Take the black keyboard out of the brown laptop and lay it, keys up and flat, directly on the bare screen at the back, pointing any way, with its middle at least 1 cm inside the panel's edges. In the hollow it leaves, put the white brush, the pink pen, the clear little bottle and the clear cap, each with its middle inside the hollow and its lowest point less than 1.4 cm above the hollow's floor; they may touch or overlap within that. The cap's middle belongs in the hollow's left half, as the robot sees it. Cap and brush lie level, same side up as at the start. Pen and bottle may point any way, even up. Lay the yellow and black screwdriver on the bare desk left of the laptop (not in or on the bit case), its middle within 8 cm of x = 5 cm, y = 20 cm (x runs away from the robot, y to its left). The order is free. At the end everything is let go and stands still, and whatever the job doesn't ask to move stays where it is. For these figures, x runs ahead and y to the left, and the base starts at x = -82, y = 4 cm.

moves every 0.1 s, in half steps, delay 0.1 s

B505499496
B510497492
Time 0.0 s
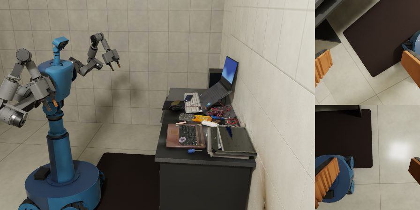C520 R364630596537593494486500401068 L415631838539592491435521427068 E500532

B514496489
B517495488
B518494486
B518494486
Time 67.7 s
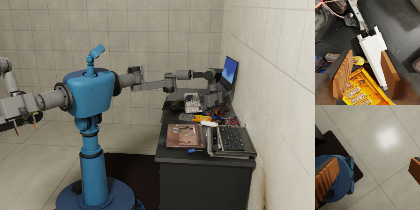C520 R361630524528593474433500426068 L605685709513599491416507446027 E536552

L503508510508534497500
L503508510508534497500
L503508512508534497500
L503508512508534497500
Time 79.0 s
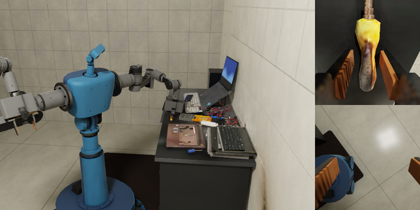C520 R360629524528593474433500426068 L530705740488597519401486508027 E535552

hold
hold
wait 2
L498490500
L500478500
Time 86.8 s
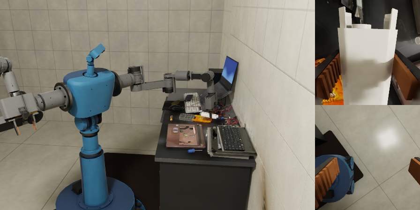C520 R361630524528593474433500426068 L600686707510599493450499413042 E536552

L500486500
L500496500
hold
hold
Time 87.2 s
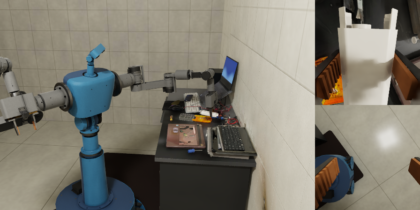C520 R361630524528593474433500426068 L600685707510599493450499413042 E536552

L494500483502508500490
L479504434502526498490
L452512374502552498490
L418520332502572498490
L380526314502582500490
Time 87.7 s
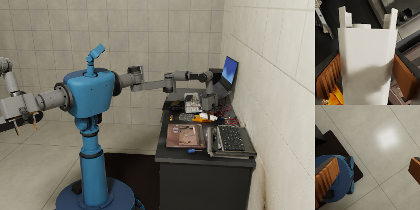C520 R361630524528593475433500426068 L593686689510599492429501430042 E536552

L350532319502588500490
L330534341500586502490
L332530379500576504490
L361522418500560504490
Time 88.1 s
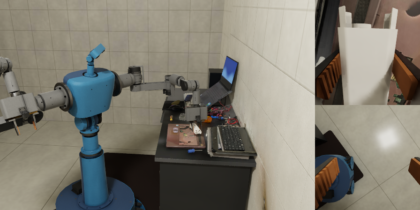C520 R361630524528593474433500426068 L561692654503599488401501485042 E536552

L413514455498536502490
L466506484498512500490
L494502499
hold
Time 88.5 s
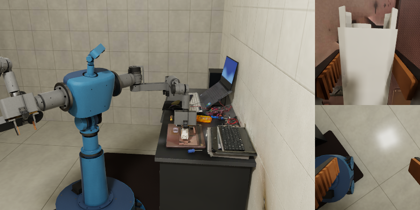C520 R361630524528593474433500426068 L545695645499599487400500508042 E536552

hold
hold
L500510498
L500520500
L500524500
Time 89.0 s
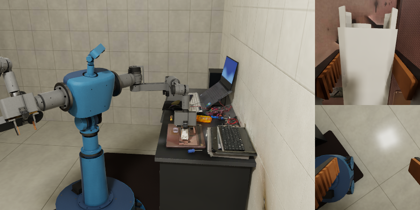C520 R361630524528593474433500426068 L545696645499599487400500508042 E536552

L500522500
L500512500
L500510500
L500512500
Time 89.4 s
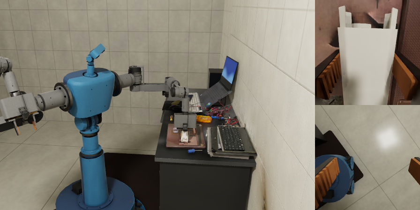C520 R361630524528593474433500426068 L545700645499599488400500508042 E536552

L500506500500502500514
L500502500500502500511
hold
hold
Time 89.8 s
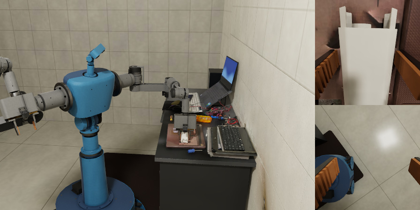C520 R361630524528593474433500426068 L545701645499599488400500508053 E536552

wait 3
L500490500
L500482500
L500480500
L500480500
L500480500500498500492
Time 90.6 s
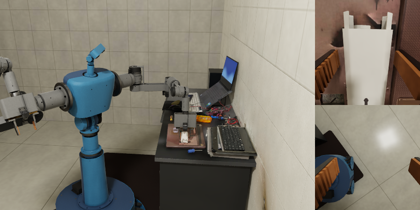C520 R361630524528593474433500426068 L545698645499599487400500508053 E536552

L500480500500498500492
L500480500500500500484
L500480500500500500484
L500488500502500500495
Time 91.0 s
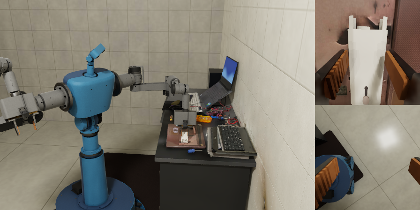C520 R361630524528593474433500426068 L545693645499599487400500508030 E536552

L500496500
hold
hold
hold
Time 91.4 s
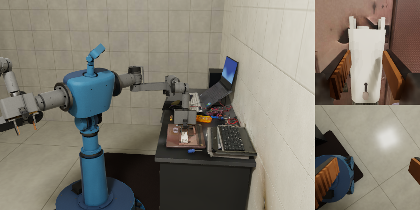C520 R361630524528593474433500426068 L545693645499599488400500508030 E536552

L508500501498500502500
L529500507496502502500
L556502514492504503500
L579502522488504503500
L594502532486502501500
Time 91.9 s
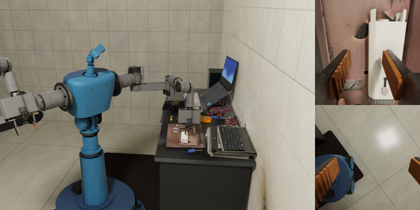C520 R361630524528593474433500426068 L556692648497598483401499512030 E536552

L599502542486502500500
L598500548486502498500
L588500547487502495500
L569500541489500495500
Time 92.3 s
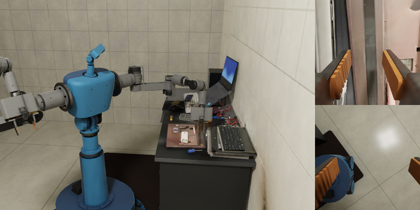C520 R361630524528593474433500426068 L577692657498596473401502514030 E536552

L541500526494498497500
L515500510
hold
hold
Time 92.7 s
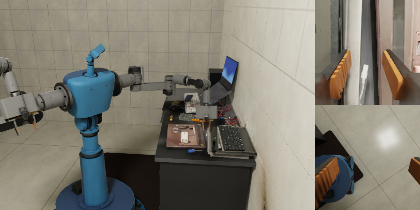C520 R361630524528593474433500426068 L582692661500595470401504513030 E536552

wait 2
L500506500500502498492
L498510500500502496492
L498512500500500496485
L498512500500500496486
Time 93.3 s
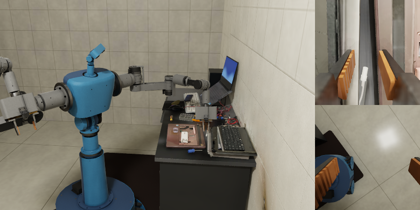C520 R361630524528593474433500426068 L581694660502595470401506514013 E536552

L498512498500500496490
L500512498500500496493
L500516500
L500520500
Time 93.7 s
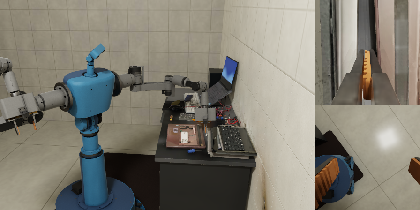C520 R361630524528593474433500426068 L581697660504595469401509514000 E536552

L502520500
L502520500
L502520500
L502520502
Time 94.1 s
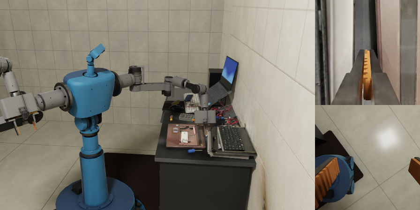C520 R361630524528593474433500426068 L581701660504595469401509514000 E536552

L502520500
L500518500
L500514504
L503510508
